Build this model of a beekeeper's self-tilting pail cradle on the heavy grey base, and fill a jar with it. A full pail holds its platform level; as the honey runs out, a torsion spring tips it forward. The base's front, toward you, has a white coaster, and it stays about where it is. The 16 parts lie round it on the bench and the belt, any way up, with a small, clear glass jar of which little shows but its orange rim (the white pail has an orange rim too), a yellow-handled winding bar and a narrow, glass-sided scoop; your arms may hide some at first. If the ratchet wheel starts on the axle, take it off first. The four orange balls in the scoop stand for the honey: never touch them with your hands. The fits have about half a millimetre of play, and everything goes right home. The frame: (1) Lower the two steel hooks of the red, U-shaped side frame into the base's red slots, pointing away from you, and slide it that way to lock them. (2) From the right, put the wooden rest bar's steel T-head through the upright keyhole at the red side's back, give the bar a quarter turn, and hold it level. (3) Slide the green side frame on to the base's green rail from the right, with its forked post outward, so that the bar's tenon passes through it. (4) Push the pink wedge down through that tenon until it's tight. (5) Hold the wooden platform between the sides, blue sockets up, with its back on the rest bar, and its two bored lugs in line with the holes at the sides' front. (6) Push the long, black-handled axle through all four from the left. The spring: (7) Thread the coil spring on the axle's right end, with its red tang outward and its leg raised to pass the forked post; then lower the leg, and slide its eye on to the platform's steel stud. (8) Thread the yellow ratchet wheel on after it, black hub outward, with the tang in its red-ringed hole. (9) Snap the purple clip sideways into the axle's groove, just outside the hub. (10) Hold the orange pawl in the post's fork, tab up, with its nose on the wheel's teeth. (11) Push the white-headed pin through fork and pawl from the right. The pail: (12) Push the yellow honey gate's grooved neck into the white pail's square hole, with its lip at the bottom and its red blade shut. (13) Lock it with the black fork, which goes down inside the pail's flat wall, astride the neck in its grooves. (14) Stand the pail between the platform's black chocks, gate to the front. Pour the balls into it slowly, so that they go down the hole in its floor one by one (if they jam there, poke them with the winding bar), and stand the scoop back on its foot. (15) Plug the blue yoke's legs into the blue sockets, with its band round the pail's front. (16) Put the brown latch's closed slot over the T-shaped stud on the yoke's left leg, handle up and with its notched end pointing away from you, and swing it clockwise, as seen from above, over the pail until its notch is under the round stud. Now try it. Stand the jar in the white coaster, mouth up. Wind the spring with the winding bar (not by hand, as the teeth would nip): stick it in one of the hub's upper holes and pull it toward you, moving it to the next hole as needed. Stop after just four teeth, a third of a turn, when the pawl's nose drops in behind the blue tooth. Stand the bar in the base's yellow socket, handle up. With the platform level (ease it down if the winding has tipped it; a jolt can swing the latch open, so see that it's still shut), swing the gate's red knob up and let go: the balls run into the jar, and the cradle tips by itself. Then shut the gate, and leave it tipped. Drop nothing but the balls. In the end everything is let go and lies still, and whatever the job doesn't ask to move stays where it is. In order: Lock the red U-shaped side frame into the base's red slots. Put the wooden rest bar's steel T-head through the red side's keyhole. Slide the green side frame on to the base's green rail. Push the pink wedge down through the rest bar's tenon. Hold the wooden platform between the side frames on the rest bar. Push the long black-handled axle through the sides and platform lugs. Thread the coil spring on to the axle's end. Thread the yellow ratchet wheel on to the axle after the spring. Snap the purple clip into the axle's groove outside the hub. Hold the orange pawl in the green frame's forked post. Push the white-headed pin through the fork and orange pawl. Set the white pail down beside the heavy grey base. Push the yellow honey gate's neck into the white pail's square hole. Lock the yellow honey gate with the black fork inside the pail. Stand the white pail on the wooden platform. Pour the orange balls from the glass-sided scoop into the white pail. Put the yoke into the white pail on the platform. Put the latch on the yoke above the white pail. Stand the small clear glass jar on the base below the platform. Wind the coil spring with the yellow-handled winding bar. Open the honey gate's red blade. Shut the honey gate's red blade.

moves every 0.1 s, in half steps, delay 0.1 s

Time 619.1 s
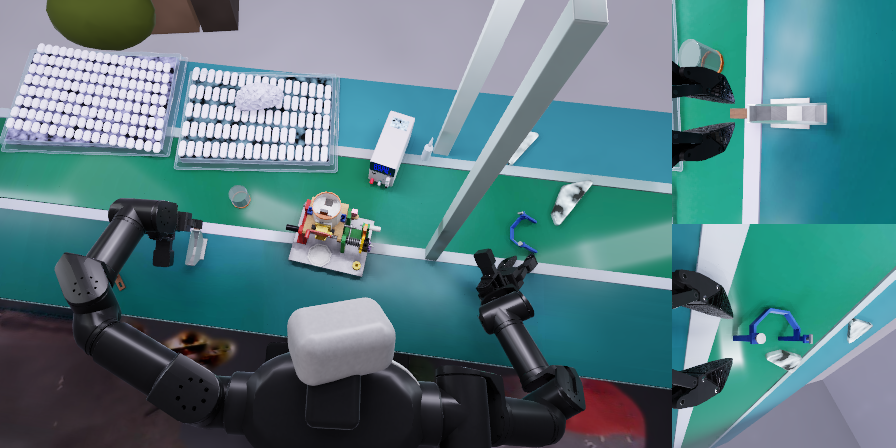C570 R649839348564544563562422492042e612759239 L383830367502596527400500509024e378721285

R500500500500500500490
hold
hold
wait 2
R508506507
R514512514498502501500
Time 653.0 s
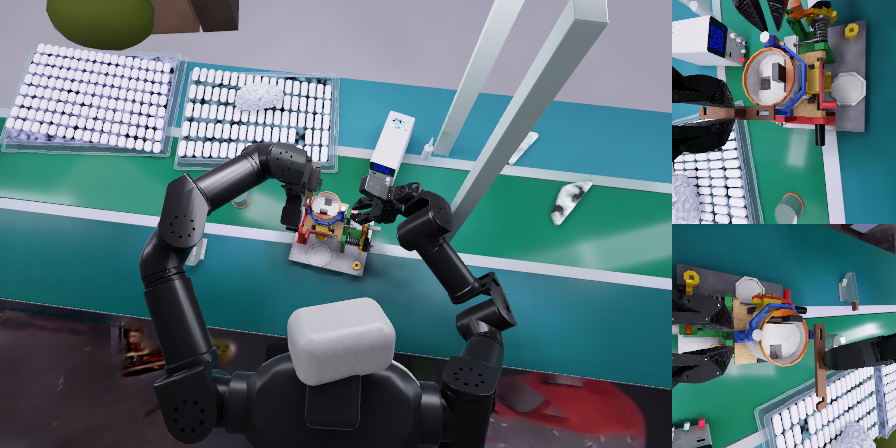C570 R509806370442579517525497597018e582762285 L478794386506596529402500521012e422698315

L500506500
L500508500
L500508500
L500506500
L500506500
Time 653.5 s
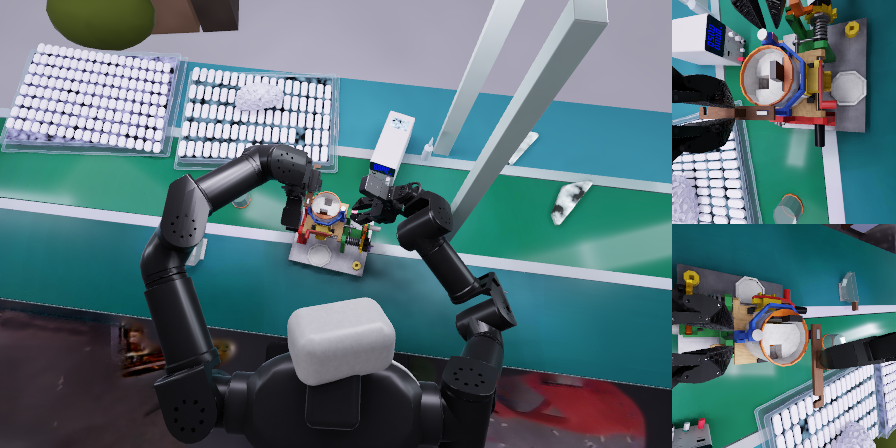C570 R509806370442579517525497597018e582762285 L478796386506596529402500521012e422699315

L500508500
L502508499
hold
L500504497
L500504497
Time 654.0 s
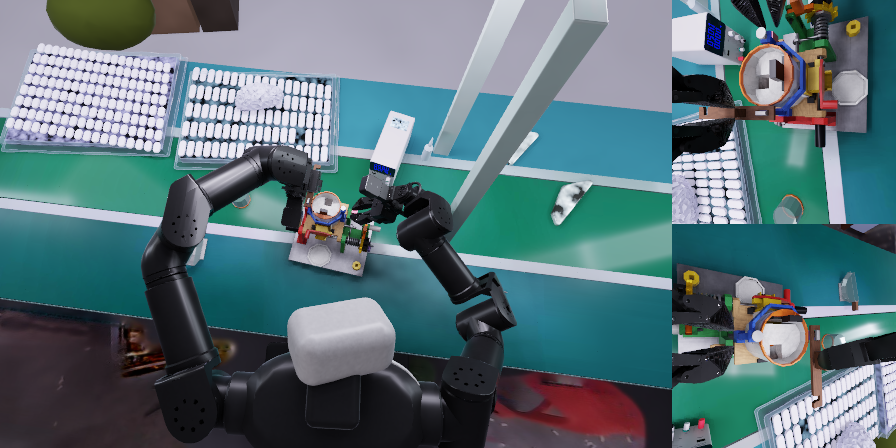C570 R509806370442579517525497597018e582762285 L478797386506595529402500521012e423699315

L500504497
L500504497
L500504497
L500504497
L500504497
L499502496
L499502496
L499502496
L500502497
L500502497
L505500496500518503490
L512500496500534503490
L513500494500538503490
L512500493500536503490
L511500491500536503490
L511500491498538501490
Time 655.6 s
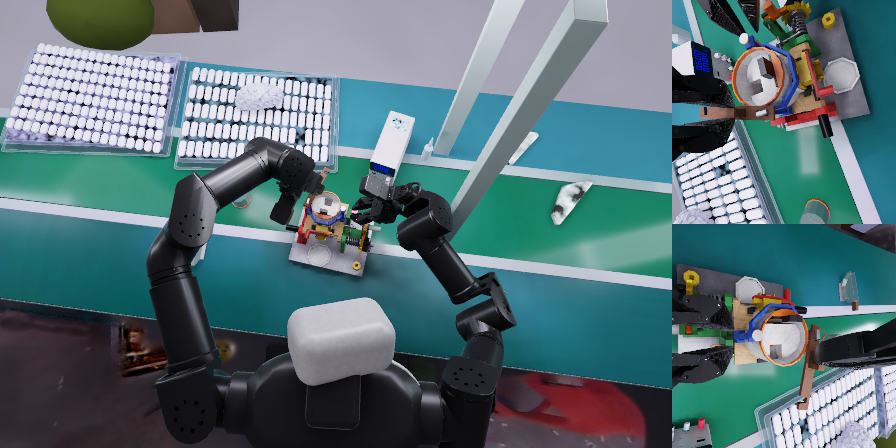C570 R509806370442579517525497597018e582762285 L482797385514595526414498552012e426697316

L510500490500538500490
L510498490501536502490
L508500488500538503490
L506500488500538503490
L506500488501538502490
